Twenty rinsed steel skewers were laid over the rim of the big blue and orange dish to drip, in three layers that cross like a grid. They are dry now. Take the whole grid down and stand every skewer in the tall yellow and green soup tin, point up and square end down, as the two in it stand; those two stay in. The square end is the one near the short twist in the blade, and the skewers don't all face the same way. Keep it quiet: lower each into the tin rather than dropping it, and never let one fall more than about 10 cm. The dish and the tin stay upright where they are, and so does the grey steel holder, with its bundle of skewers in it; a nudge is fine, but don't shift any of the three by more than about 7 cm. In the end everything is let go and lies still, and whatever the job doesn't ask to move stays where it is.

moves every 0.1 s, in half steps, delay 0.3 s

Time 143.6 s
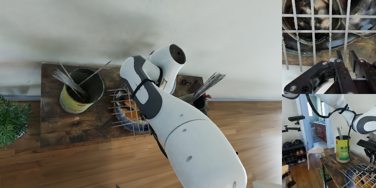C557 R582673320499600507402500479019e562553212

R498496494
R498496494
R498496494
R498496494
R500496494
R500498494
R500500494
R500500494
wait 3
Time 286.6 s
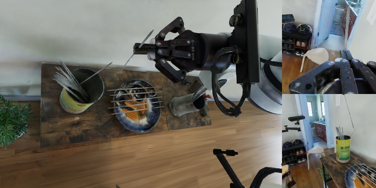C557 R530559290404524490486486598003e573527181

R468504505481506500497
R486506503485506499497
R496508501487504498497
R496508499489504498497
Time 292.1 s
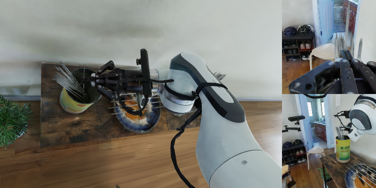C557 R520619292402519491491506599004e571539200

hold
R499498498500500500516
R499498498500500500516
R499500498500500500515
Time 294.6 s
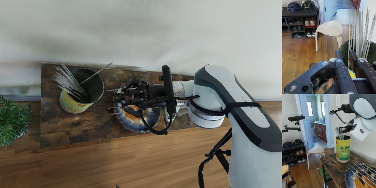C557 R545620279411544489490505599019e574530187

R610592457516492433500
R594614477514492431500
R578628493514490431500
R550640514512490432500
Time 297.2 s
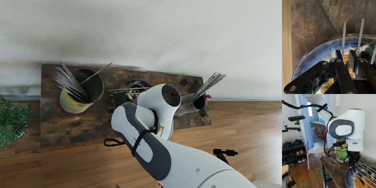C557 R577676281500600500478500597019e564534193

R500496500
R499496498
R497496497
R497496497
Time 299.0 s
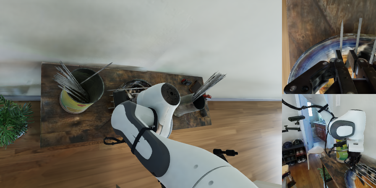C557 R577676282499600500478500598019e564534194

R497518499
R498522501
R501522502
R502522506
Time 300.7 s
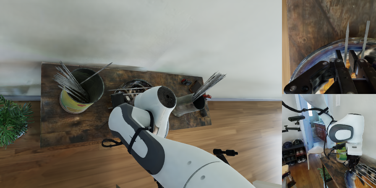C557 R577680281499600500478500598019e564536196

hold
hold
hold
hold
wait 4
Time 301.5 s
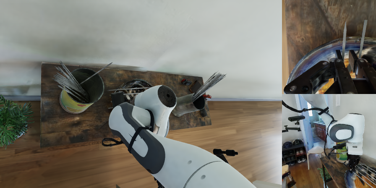C557 R577680282499600500478500598019e564536196

hold
R500498500500500500482
R500498500500500500482
R500498500500500500484
R500498500500500500494
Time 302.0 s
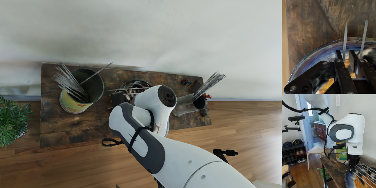C557 R577680281499600499478500598018e564536196

hold
hold
hold
hold
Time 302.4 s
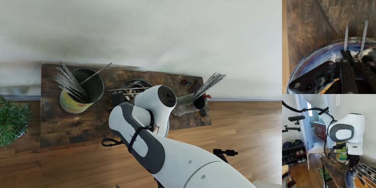C557 R577680281499600499478500598003e564536196

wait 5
R505490496
R507480491
R517450481
R525422470501500502497
R535382456501502510497
R541352443504504518497
R540328439506506530497
R533314437508510540497
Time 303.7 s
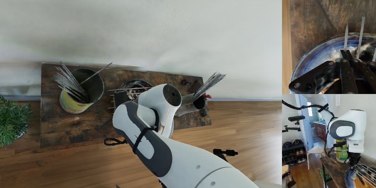C557 R579674281498600499479500598003e565533192

R521310446507512544497
R512312457508512546497
R501316474508512546497
R495320491506512547497
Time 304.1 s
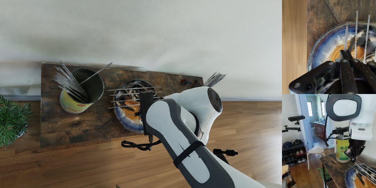C557 R585650275483599501484496599003e571524176

R484324510504512547497
R478328523501512546497
R467336537501512546497
R457342547499514545497
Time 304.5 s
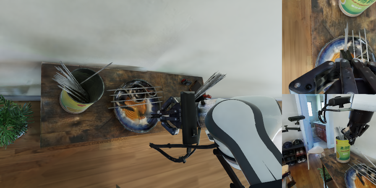C557 R585621271459591506492490599003e574520160

R443354556495514544497
R434362564490516544497
R418378574488514545497
R407390580486514545497
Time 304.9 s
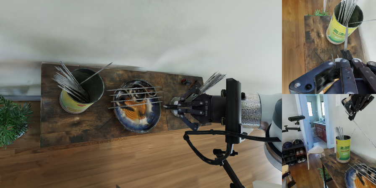C557 R577593274437577511499485599003e575520157

R389408582486514545497
R376422582484512544497
R361438575482512545497
R353448569482510545497
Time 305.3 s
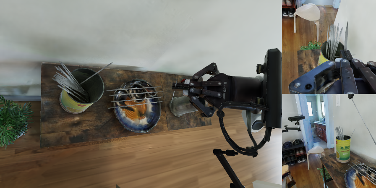C557 R563570282419558514507485599003e575520160

R347466559481510543497
R345480555482512540497
R361498545482512528497
R378514533483510519497
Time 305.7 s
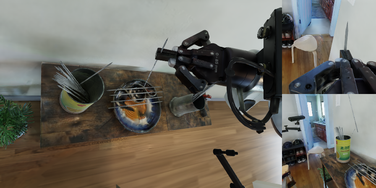C557 R541555290408536514511490599003e573521165

R415522524484510510497
R445524519487510505497
R476526517487512500497
R495528517487512498497
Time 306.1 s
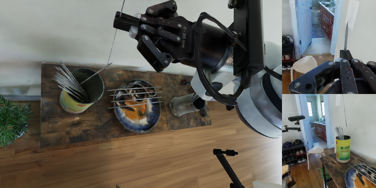C557 R520550294403522513512494599003e570521167

R503528514487510498497
R505526513487510498497
R505526513487510500497
R505526513487510500497
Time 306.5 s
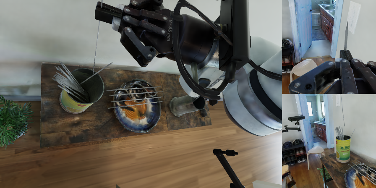C557 R513550295403520513512495599003e569521167

R501524510489508500497
R500516506493506498497
R499508503
hold
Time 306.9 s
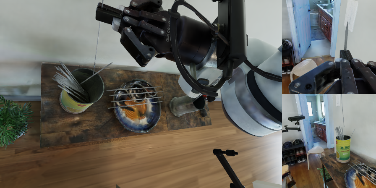C557 R513552296403520515515498599003e569521167

hold
R501498497
R503498497
R501498497
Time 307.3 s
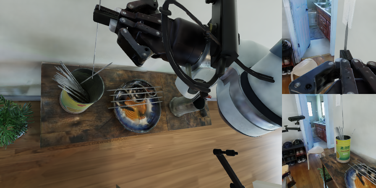C557 R513554297404521516517501599003e569521167

hold
hold
hold
hold
hold
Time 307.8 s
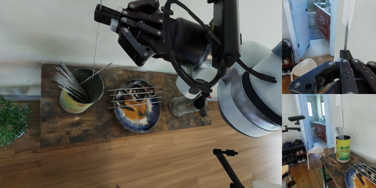C557 R513553297404521517517500599003e569521167

R502514499
R504526499
R508562497
R510592499
R513628500
R516652503
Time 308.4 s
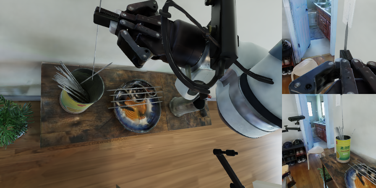C557 R513555296404521516517502598003e569521167

R517664507
R519668510506498504497
R519664512506498504497
R519660512506500504497
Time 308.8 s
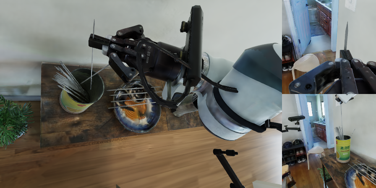C557 R515573294404523516517503599004e569522169

R519642512506498504497
R517628511506498504497
R515602512506498506497
R513582512506498506497
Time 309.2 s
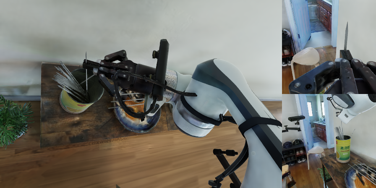C557 R517598294404523516517503598004e568525178

R508554512506498506497
R507534513506498506497
R504512511507498508497
R504500511507498508497
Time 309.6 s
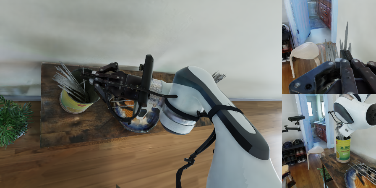C557 R519616294404524516517503598004e568529186

R502494512507498508497
R502494512507498508497
R502494512506498506497
R501496510506498506497
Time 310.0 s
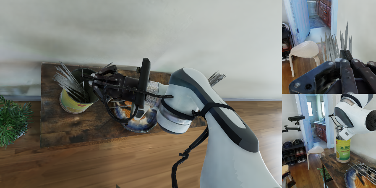C557 R520619294404524516517503598004e568530188

R501498510506498506497
R501500510
R499502509
R498502507
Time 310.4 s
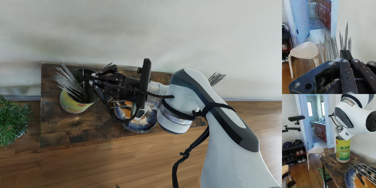C557 R520618294404522516517501599004e568531188

R497500503
hold
hold
hold
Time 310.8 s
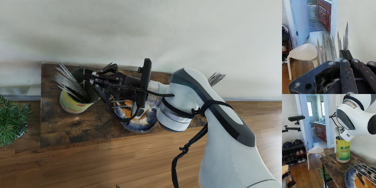C557 R520619295403520516516500599004e568532190

hold
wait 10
R501498497497500499516
R501498497497500499516
R501498497497500499515
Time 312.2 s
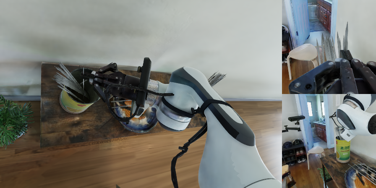C557 R520619296403520516516500599004e568532190

R501498497497500499512
hold
hold
R499502496
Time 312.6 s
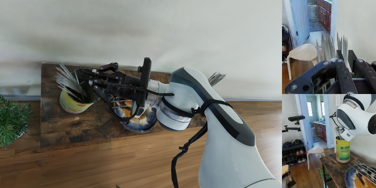C557 R520619296403520516516500599016e568532190

R499504496
R499504498
R499504498
hold
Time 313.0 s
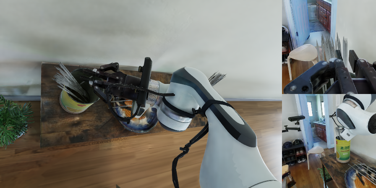C557 R520618296403520516517501599019e568532190

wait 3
R511500494
R521498488
R556500474501500496500
R587502463502500493500
R625512462505498479500
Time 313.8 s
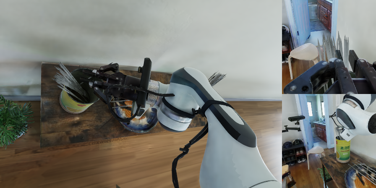C557 R520619295403521516516501599019e569531190

R649520464507496466500
R661532475509492452500
R661544488510490444500
R656554502510488439500
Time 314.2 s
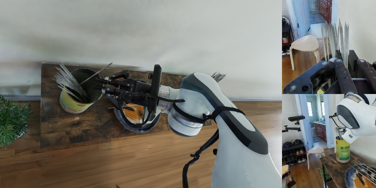C557 R531621292405527516516501599019e570530188

R651562514510486437500
R648572524508484438500
R650578529507482436500
R651588536503480437500
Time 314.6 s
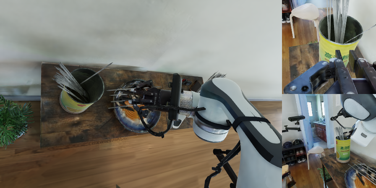C557 R559628287418556513512494599019e574528183

R652596540501478436500
R649604545499474437500
R648610547496474436500
R644616549494472436500
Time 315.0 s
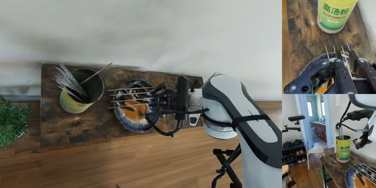C557 R579636288437577511505489599019e575528184

R643620549492472437500
R634624548493474443500
R627628546490476448500
R601622540491480463500
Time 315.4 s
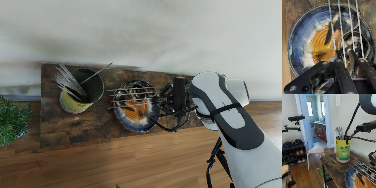C557 R605650293470595505491492599019e574534193

R582616535492484477500
R554594526493488487500
R535574520496488495500
R522556514497490499500
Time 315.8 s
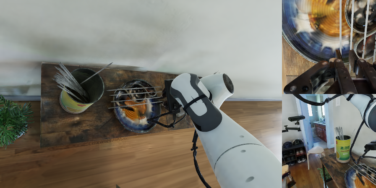C557 R621663297492600502483497599019e573542203

R510544511498490501500
R505536509499492503500
R503534508497492503500
R501530508498492505500
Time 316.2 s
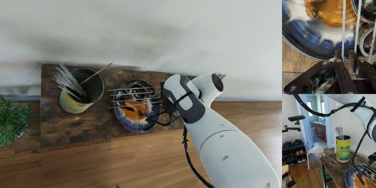C557 R627673299499600500481500598019e573550210

R500530506498492505500
R500528506498492505500
R499528504498492505500
R498526505498494505500
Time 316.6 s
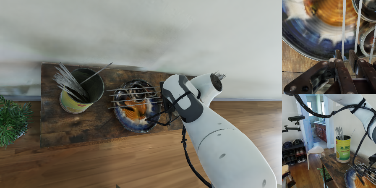C557 R627674299499600500481500598019e573550210

R497518503499496504500
R495510504
R494500502
R494494500
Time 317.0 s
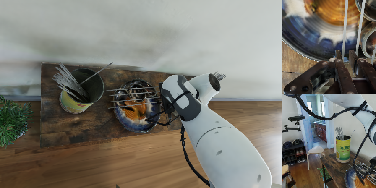C557 R628677300499600499478501598019e574552212

R496494499
R497494497
R499496496
R498496494
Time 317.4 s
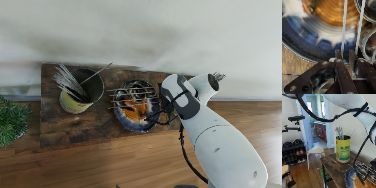C557 R628678301497600499478501597019e575554212

R498496494
R498496494
R498496494
R498496494
R498496494
R498498494
R498498494
R499500496
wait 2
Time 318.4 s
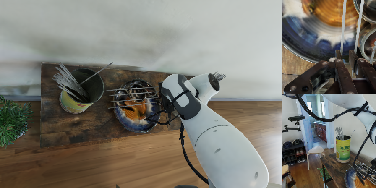C557 R627678301497600499478500597019e575553212

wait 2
R498506501
R496512501
R496518501
R496522501
R499522503
R504520505
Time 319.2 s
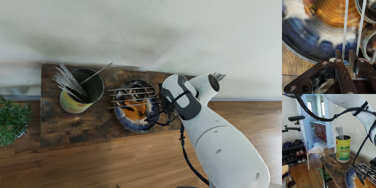C557 R627678300497600499478501598019e575553212

R505518509
R508516510
R508514512
R508514512
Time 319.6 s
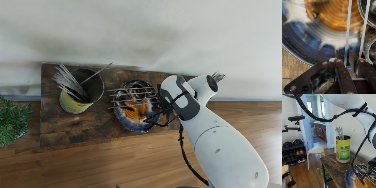C557 R626679298496600498478501598019e575553212

R508514512
R508514512
R508514510
R505512507
R505506507
R502502506
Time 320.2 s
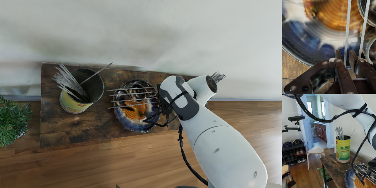C557 R626680299497600499478501598019e575553212

R502498506
R502496506
R501496504
hold
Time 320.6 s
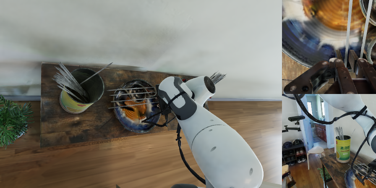C557 R627682299497600499478501598019e575554213

hold
hold
hold
hold
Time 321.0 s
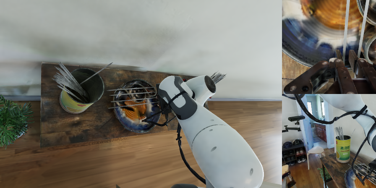C557 R627681300498600499478500598019e575554213

hold
hold
R497500499498500501481
R497500499498500501481
R500500500498500501483
R500500500500500500493
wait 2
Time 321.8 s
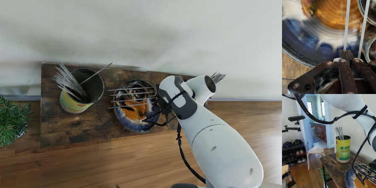C557 R627681300497600499478500597005e575554213

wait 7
R499488498
R499478498
R490444495500498500497
R483412493501496502497
R460368489501478510497
R443336482504462518497
R428326477507442525497
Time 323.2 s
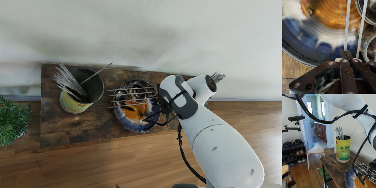C557 R627681300497600499478500597004e575554213

R418328472513430531497
R415340469518424534497
R415350469523422534497
R410358473528422537497
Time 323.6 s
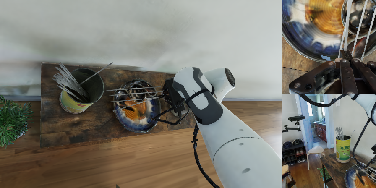C557 R619659302487599502460493591004e575544205

R405362478532422537497
R403364483536424536497
R404366487540426535497
R402366488544428533497
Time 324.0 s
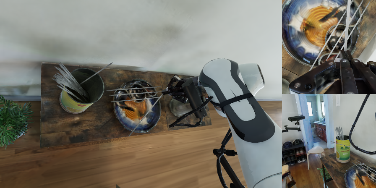C557 R607636300469595504430474567004e578535194

R403368490547430532497
R403370490551432531497
R403372490554434532497
R401374490558438531497
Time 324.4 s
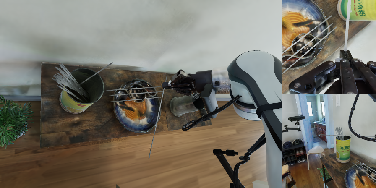C557 R592616300450586508418450529004e579531187

R401376490561440529497
R399378491563444529497
R399378489565446528497
R397380490569450528497
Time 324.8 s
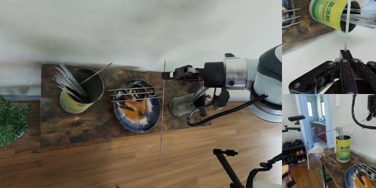C557 R579599300435576510424436490004e579528183

R394384489571454528497
R392388489573458527497
R389394486575462526497
R385400486577466526497
